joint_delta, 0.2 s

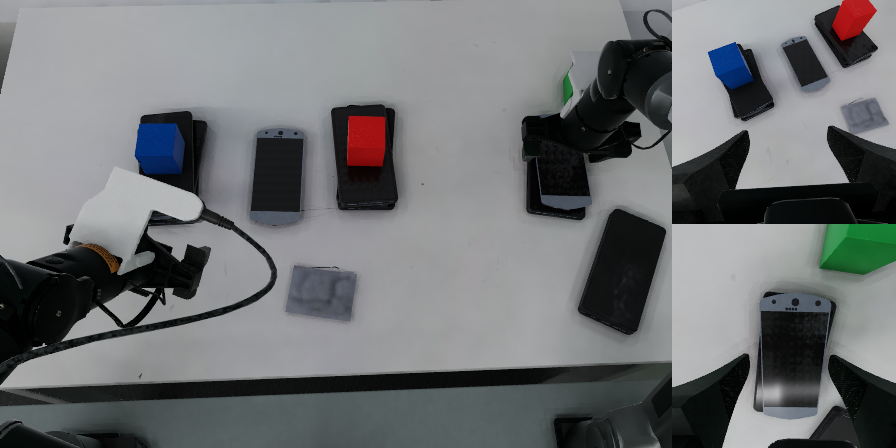R joints -3 113 -74 -2 49 0, 389 -316 31, 13 -1 -99, -4 -100 1, 92. L joints -22 57 -29 -7 29 6, 230 196 118, 52 -21 -83, -38 -93 0, 93. Camera -13 11 728, 40 -2 -92, -2 -100 1

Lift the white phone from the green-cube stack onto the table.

R496502510501488496495 L500500500500500500501
